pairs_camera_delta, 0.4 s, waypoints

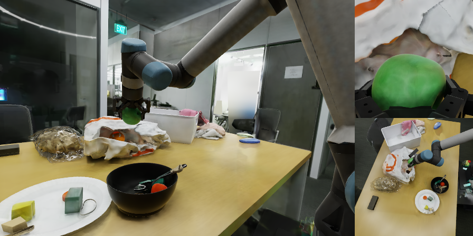R -187 -3 712, -18 77 62, 97 3 25, 73. Camera 271, 7 -99 -13

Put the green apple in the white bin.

position x=-9 y=-56 z=+159 rotation rx=-5.6 ry=-12.2 rz=-7.9 grip=-39
